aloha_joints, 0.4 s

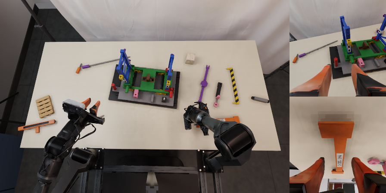R joints 33 97 -33 -35 53 -35, 194 -306 50, 4 -56 -83, 100 7 0, 48. L joints -10 36 -36 0 36 0, 214 234 296, 84 -26 -48, -30 -95 -1, 30. Camera 2 -3 980, 33 3 -94, 2 -100 -3
[-0.173, 0.626, -0.628, 0.002, 0.621, 0.001, 0.30, 0.574, 1.685, -0.577, -0.617, 0.922, -0.612, 0.48]

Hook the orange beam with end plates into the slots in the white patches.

[-0.173, 0.626, -0.628, 0.002, 0.621, 0.001, 0.31, 0.569, 1.697, -0.568, -0.657, 0.909, -0.604, 0.49]
